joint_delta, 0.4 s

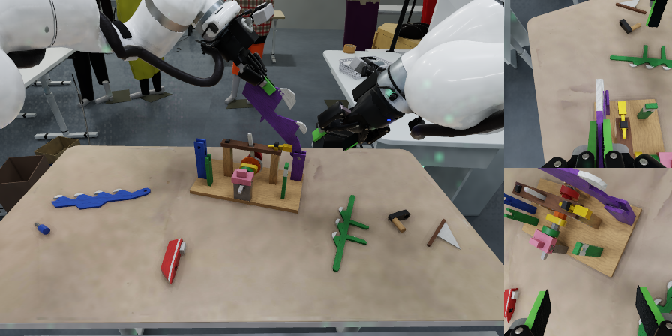R joints 48 -32 -26 -148 8 151 10, 458 -187 224, 37 45 -81, 21 -89 -40, 84. L joints -9 33 -26 -66 -30 108 84, 610 -58 289, -16 -69 -70, -97 24 -1, 7. Camera -75 5 557, 79 -3 -61, -2 -100 2

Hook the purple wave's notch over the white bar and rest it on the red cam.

R500500500500500500500499 L496501499490498513504493
